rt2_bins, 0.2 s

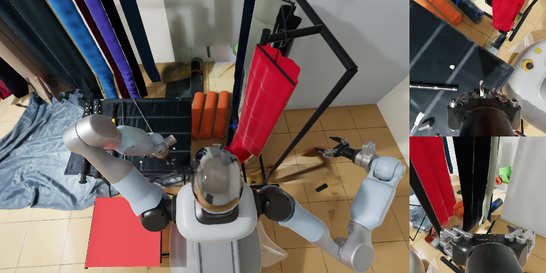R 306 -568 220, 70 39 -60, 49 -87 0, 104. L 324 210 58, 8 -12 -99, -85 -52 -1, 8. Camera -133 29 1232, 46 -1 -89, -7 -100 -2

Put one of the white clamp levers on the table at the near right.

0 128 128 128 128 128 128 0 127 120 108 127 129 127 255
